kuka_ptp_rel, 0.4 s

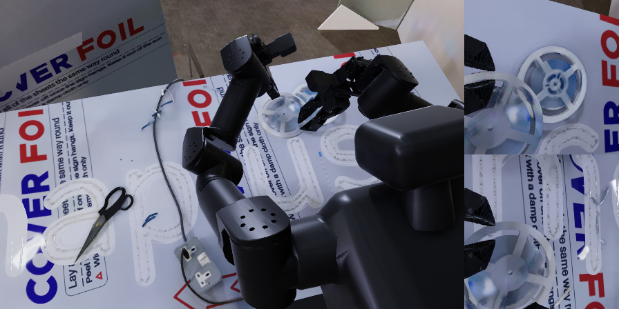R joints -38 -31 48 -118 20 63 81, 411 -42 113, 1 46 -89, 100 -2 0, 20. L joints -54 11 -45 -70 -24 39 -81, 555 -1 97, 1 -47 -88, -100 -2 0, 13. Camera -60 288 1009, 42 -10 -90, -23 -97 0

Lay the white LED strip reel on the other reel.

R: PTP_REL {A1 -1.64, A2 1.20, A3 1.91, A4 0.19, A5 0.19, A6 0.26, A7 0.99}
R: GRIP(19.8)
L: PTP_REL {A1 -1.74, A2 1.46, A3 -3.51, A4 -0.27, A5 4.76, A6 1.03, A7 2.36}
L: GRIP(0.0)
